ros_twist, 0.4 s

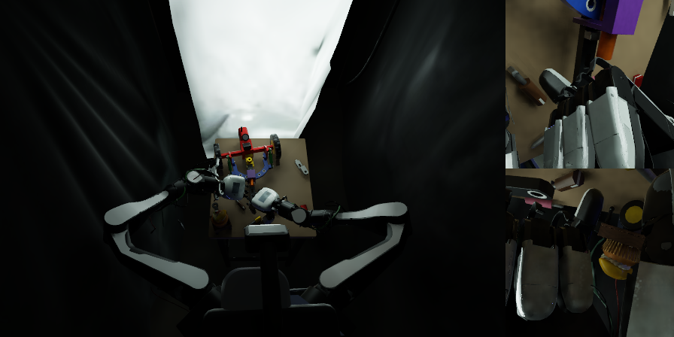R 306 8 39, -43 61 -66, -82 -57 0, 38, tips 49 102 62, 50 38 69, 27 74 -2, 39 71 -18, 48 69 -36. L 412 114 57, 0 -1 -100, 6 -100 1, 25, tips 33 -104 64, 36 -44 72, 25 -74 9, 40 -72 -4, 57 -69 -15. Camera -100 38 1163, 49 -1 -87, 1 -100 1

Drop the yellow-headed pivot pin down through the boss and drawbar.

right_twist: {linear: {x: 0.004, y: -0.001, z: -0.038}, angular: {x: -0.01, y: -0.01, z: 0.05}}
right_gripper: {position: 0.035}
right_thumb: {thumb_x: 0.000, thumb_y: 0.000, thumb_z: 0.000}
right_index: {index_x: 0.000, index_y: 0.000, index_z: 0.000}
right_middle: {middle_x: 0.000, middle_y: 0.000, middle_z: 0.000}
right_ring: {ring_x: 0.000, ring_y: 0.000, ring_z: 0.000}
right_little: {little_x: 0.000, little_y: 0.000, little_z: 0.000}
left_twist: {linear: {x: 0.000, y: 0.000, z: 0.000}, angular: {x: 0.00, y: 0.00, z: 0.00}}
left_gripper: {position: 0.031}
left_thumb: {thumb_x: 0.000, thumb_y: 0.000, thumb_z: 0.000}
left_index: {index_x: 0.000, index_y: 0.000, index_z: 0.000}
left_middle: {middle_x: 0.000, middle_y: 0.000, middle_z: 0.000}
left_ring: {ring_x: 0.000, ring_y: 0.000, ring_z: 0.000}
left_little: {little_x: 0.000, little_y: 0.000, little_z: 0.000}
